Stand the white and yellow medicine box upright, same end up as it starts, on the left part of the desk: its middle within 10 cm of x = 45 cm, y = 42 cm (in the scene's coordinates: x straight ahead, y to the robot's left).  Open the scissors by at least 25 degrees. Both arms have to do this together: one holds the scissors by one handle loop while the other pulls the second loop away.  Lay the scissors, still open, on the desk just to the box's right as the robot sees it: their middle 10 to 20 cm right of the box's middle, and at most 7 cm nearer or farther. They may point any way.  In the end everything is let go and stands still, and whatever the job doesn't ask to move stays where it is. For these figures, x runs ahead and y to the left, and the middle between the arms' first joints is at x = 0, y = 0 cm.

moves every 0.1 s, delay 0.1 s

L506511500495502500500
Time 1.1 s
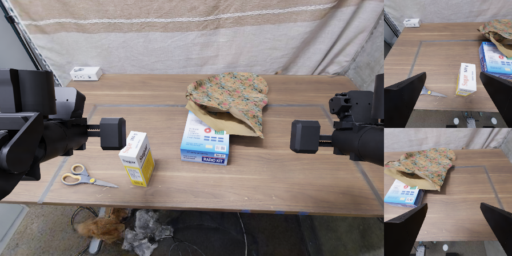C546 R569590326502567574600502495086 L443588331500563577600502498086

L513522500491505500500
L523537497485509500500
L529546494481511500500
L524538493483509500500
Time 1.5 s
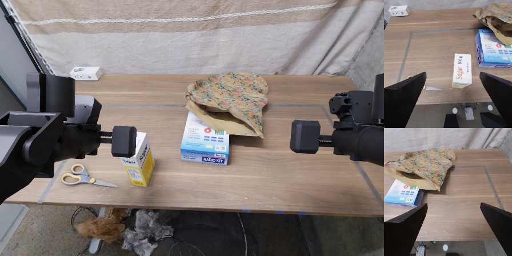C546 R569590326502567574600502495086 L449598330506574567599501490086

L516526494488506501500
L507511497495503500500
L503504499
hold
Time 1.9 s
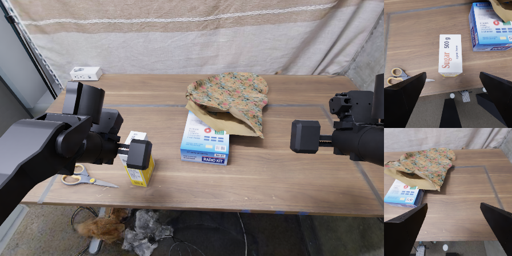C546 R569590326502567574600502495086 L455608328511583555598499482086

hold
hold
L501506506
L501513511
L502523517
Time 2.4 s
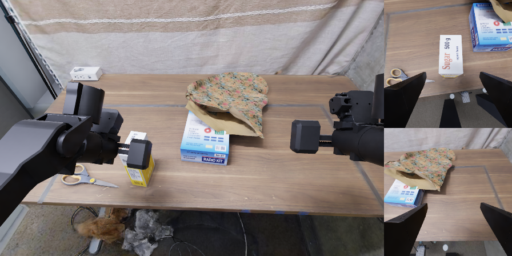C546 R569590326502567574600502495086 L455609330511583555598499482086

L502527521
L503528521500501500490
L503526519500501501490
L502521515500500500492
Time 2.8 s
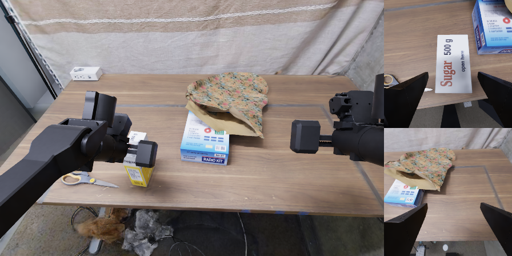C546 R569590326502567574600502495086 L456619337511583555598499482075

L502517511
L501508506500500500461
L500503502499500500468
L499500500500500500477
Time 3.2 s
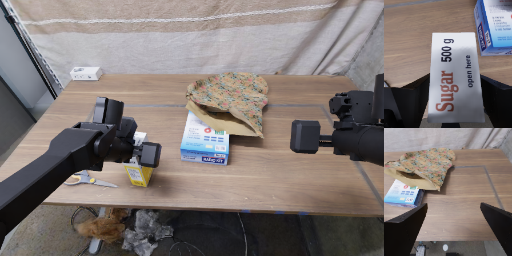C546 R569590326502567574600502495086 L456625341511583555598499482050

L500500500500500500494
L500500500500500500495
L500499501500500500495
L500500500500500500495
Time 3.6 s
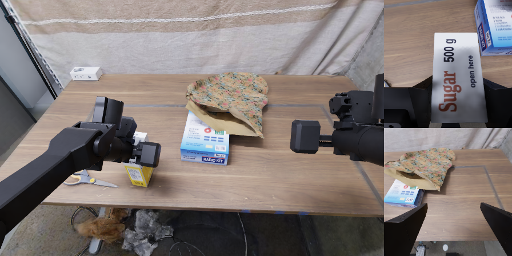C546 R569590326502567574600502495086 L456625341511583554598499482041

L500500500500500500505
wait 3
L500489500
L499479501
L486469508500490500500
L474463515502481500500
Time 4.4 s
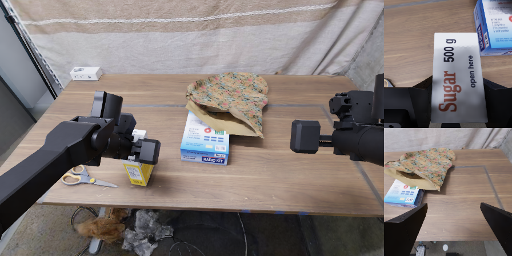C546 R569590326502567574600502495086 L455619342510584553599499484041

L461475520501472500500
L455490523500468500500
L452498524500466500500
L452498524501466501500
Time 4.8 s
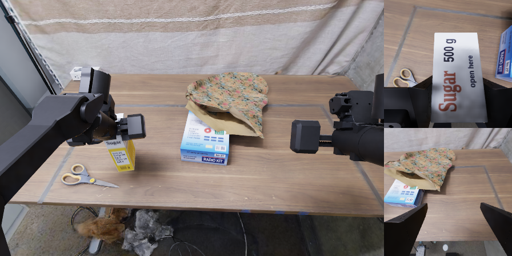C546 R569590326502567574600502495086 L441613349489584553598500521041

L454504524501471501500
L455511523501476500500
L467515517501487500500
L479513511501494500500
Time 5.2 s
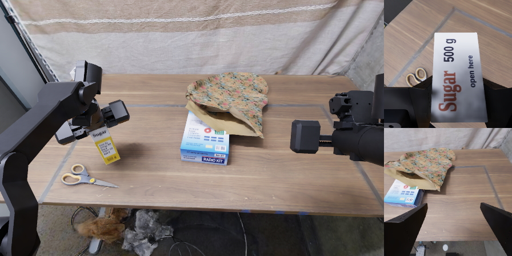C546 R569590326502567574600502495086 L423617358470584545584501555041

L491506505
L497500502
L499497501
L500497501
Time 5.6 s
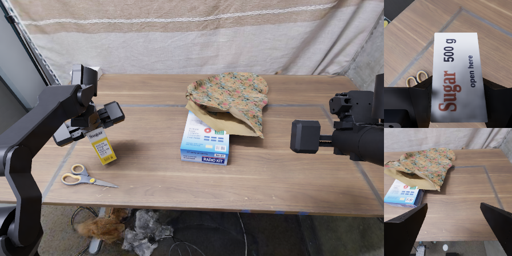C546 R569590326502567574600502495086 L419621360468584544582501557041

L499497501
L499497501
hold
hold
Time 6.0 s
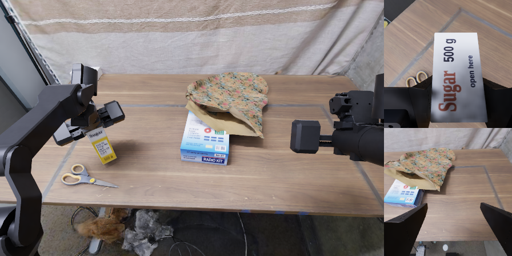C546 R569590326502567574600502495086 L419620360468584545582501557041

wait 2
L500508500
L500515499501501500500
L500516500
L500512500
L499505500501500500533
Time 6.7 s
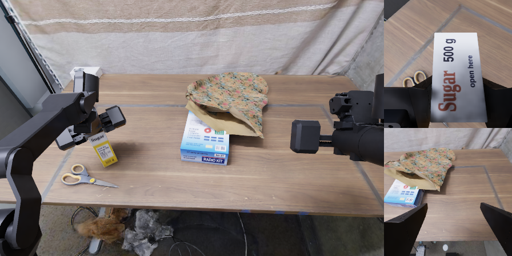C546 R569590326502567574600502495086 L419625360468583546583500556041

L500502500500500500533
L500501500500500499522
L500502499
L500504499
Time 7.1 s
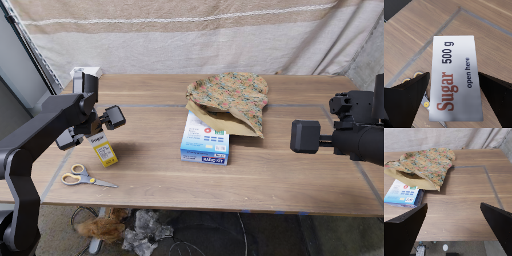C546 R569590326502567574600502495086 L419624360469582547583499556074

L500503500
L500502500
hold
hold
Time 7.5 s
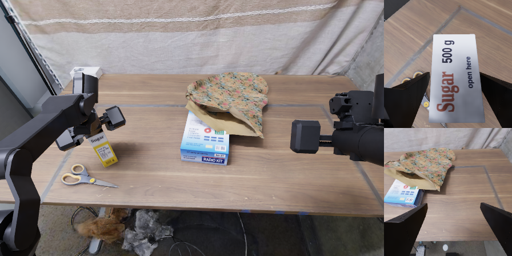C546 R569590326502567574600502495086 L419625360469583547583499556074

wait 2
L506499491
L513496483
L521493471
L525489463
L522493456499498499500
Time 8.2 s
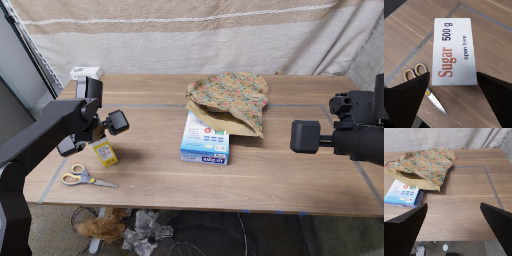C546 R569590326502567574600502495086 L425623352469583547583499556074

L516497453498496498500
L494510455497492496488
L476521459496489494488
L463528464495487493488
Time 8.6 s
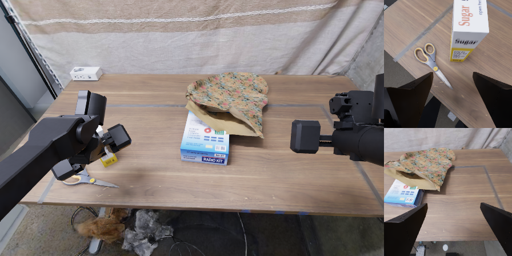C546 R569590326502567574600502495086 L427623334469585542578498563061

L462526468496487492492
L460525481496488492483
L458523492496488492493
L459519505496489493480
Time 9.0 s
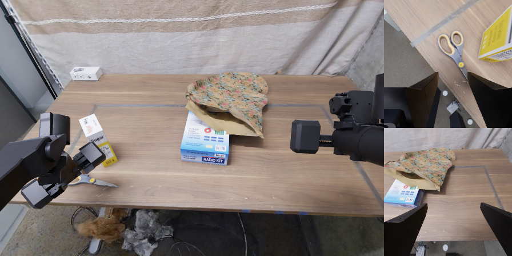C546 R569590326502567574600502495086 L411634323472591531565494576038

L462516513496490494495
L472511514497493496487
L480507510498494497500
L491504505499497498495
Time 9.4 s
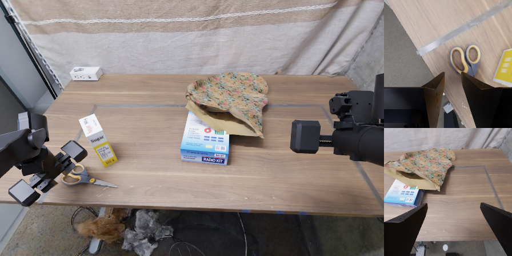C546 R569590326502567574600502495086 L397640327475594523554494584015

L497501501500499499505
hold
hold
hold
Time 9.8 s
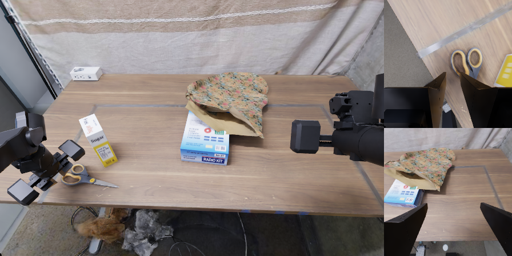C546 R569590326502567574600502495086 L396641328476595522553494585021

hold
L497509504
L493519507500501500500
L491526509
L491528508
L493522506
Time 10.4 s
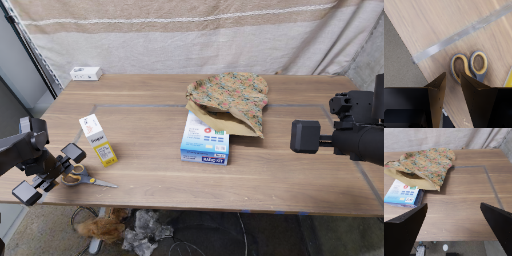C546 R569590326502567574600502495086 L393648330476594522554494584021

L496516505
L497511504
L497511503
L498506501500501500479
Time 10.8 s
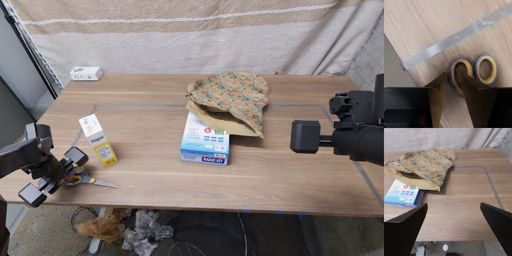C546 R569590326502567574600502495086 L392654332476594522554493584021

L499502500500501500479
L500501500500500500491
L501500500500500500493
L501500500500500500493
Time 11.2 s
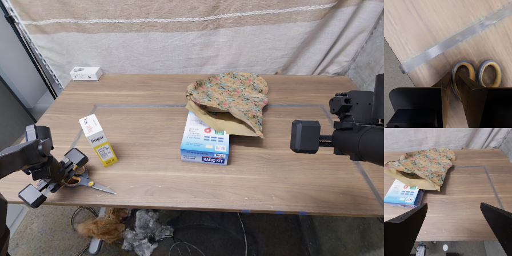C546 R569590326502567574600502495086 L391655332476594522554494584007

L500501500500500500493
L501501500
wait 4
L502488496
L504476493
R492502510502500504500 L508463490501503500493
R485505519504500508500 L512457487501506500493
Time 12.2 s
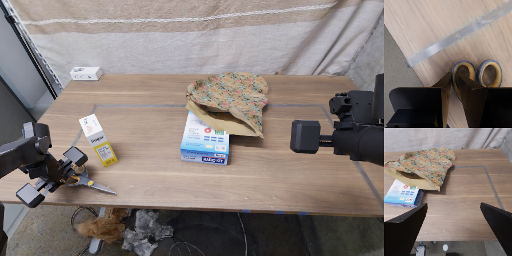C546 R569590327502567575600503495086 L393650330477595522555494584007

R468510533507499516494 L524460486500518501493
R456513541509499522494 L534466488501528501493
R445517542508498526493 L540477490501535501493
R441518538507497528500 L540484492500536501493
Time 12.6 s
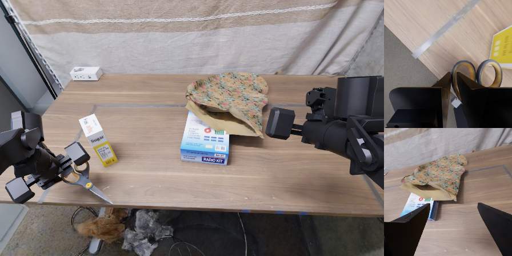C546 R553596342485556581595530496079 L406634325486594530579493560007

R436519530506495529492 L540486495500536501493
R434520523504494530500 L539486498500535501493
R432521513501493531492 L539486505501535500493
R430522506500491531500 L540486510501536500493
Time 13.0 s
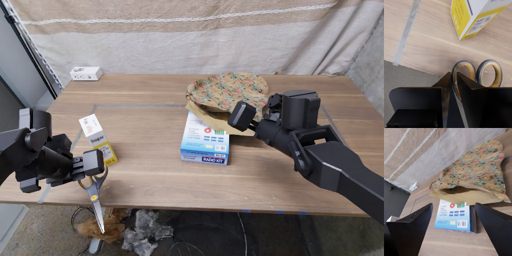C546 R530603351463542583578562503069 L420630324500594533597493521007

R431521495498490531492 L541485519501536501493
R432522486496488531500 L540486525501536501493
R434520476494486530493 L540486532501536501493
R437520469492485530500 L539486535501536501493
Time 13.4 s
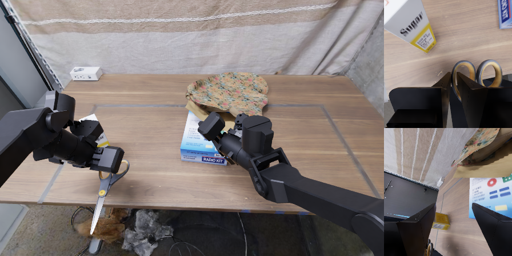C546 R503611349438523575544589509058 L437625332516594530595492471007

R445518462490484527493 L540486537500535501493
R452517458489484525500 L539487537500534500493
R467511467492488518500 L530489528501526500493
R480507477495492512500 L521492519501519500493
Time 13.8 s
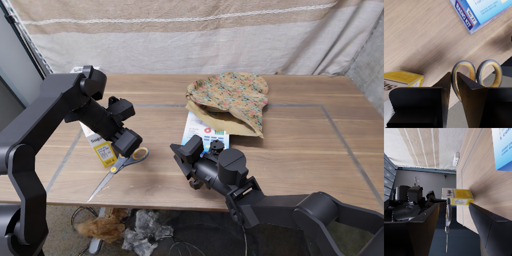C546 R481618332418504557504600500050 L455620347530594518568492427007

R492502490498496505500 L508495509501509501493
R498502496 L502498503
hold
L498499501
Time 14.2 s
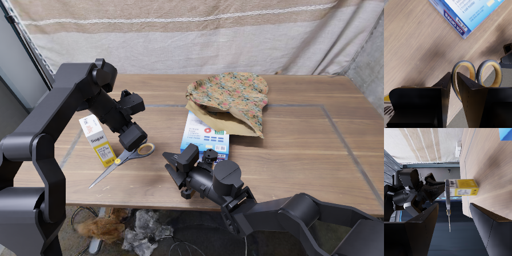C546 R479619330416501555500600498050 L457619350531594515562492422007

hold
hold
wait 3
R492498502
R485493504500498500500
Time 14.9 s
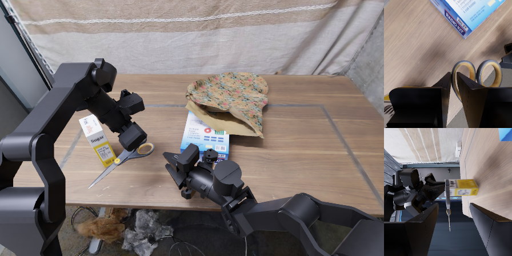C546 R479619330416501554500600498050 L457619350530594516563493422007

R480492507500498500495
R479494509500499500495
R479496511500499500484
R480498511500499500491
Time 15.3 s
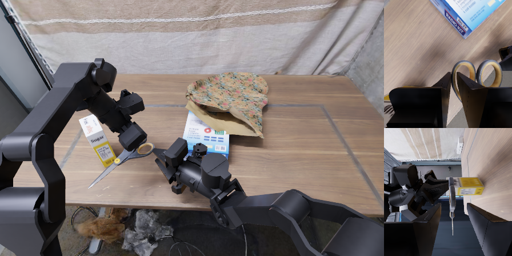C546 R471617332415501552500600498040 L457619350530594516563493422007

R485499510500500500485
R487500508
R493500505500500500476
R498500503500500500487
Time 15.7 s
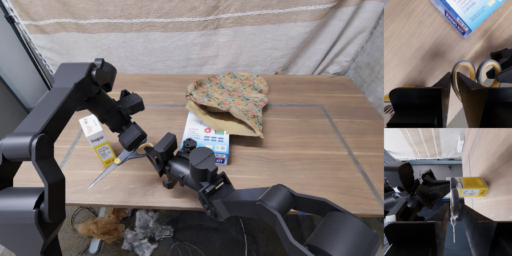C546 R465617336414501552500600498014 L457619350530594516563493422007

R500501501500500500492
hold
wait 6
R503500493500505500500
R505501486500510500500
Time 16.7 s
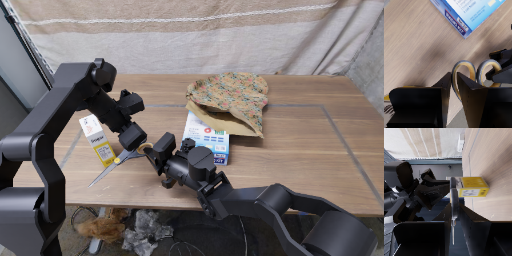C546 R465617335415501553500600498008 L457619350531594516563493422007

R505501480500513500500
R504501478500514500500
R502500478500515500500
R500500478500515500500
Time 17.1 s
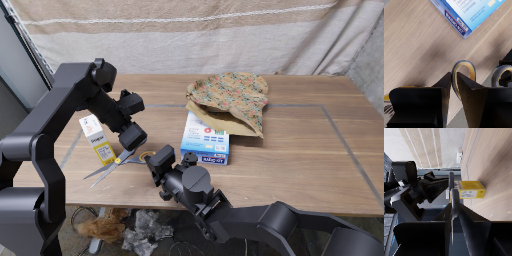C546 R466617328426501567501600499008 L457619350531594516563492423007

R499499482500512500500
R499500486500510501500
R499500493500505501500
R499500496
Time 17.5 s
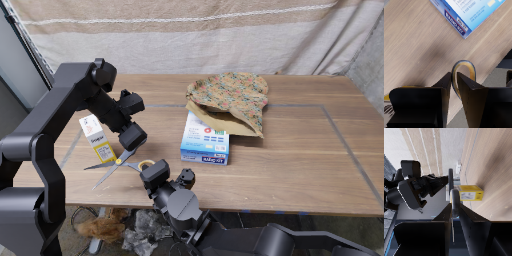C546 R466617322437501578501600499008 L457619350531594516563492423007

hold
hold
hold
R500499500500500500533
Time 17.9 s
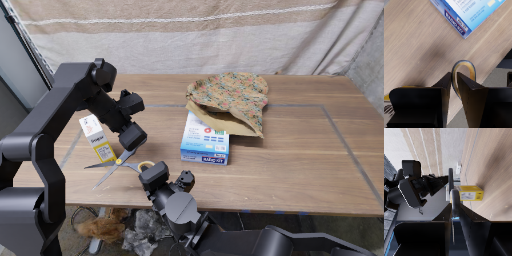C546 R466617321438501578501600499008 L457619350531594516563492423007

R500500500500500500533
R500500500500500500523
hold
hold
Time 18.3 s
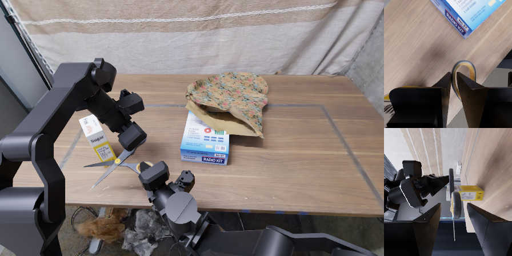C546 R466617321438501578501600500042 L457619350530594516563493422007

hold
hold
R505500493
R511500486
R521500480499499498517
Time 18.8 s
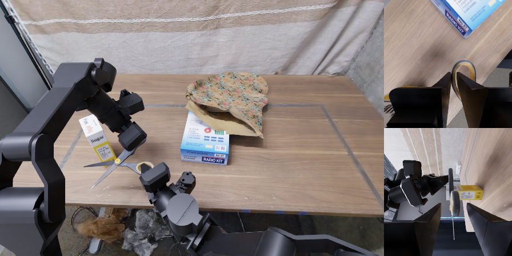C546 R467617320437501578501600499041 L457619350530594516563493422007

R530498479498499497517
R536498484496497495525 L501506508499497499493
R537497489495496494514 L502513516499495500493
R528499494496497495514 L503522526499492500493
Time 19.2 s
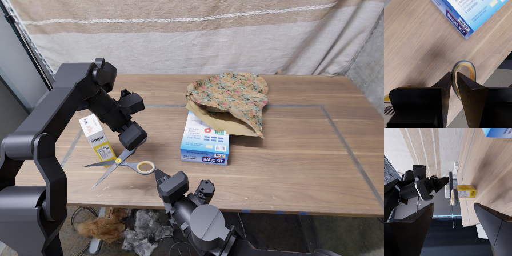C546 R479615313436507576506600496071 L457621352530594516564492424007

R518500495497498496500 L504528532499491500493
R508500497 L504531534499490499493
R503500499 L504532533500490500493
L504533528500491500493
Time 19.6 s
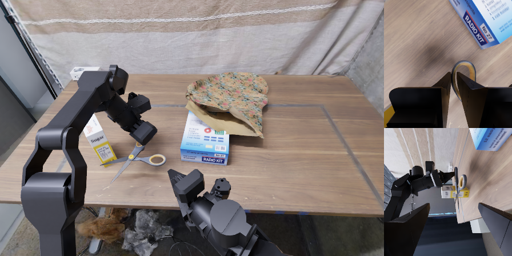C546 R486615311435513575510599492079 L458632364528594518573491433007

L503535523500492500493
L503535514500495500493
L501534506
L500528502
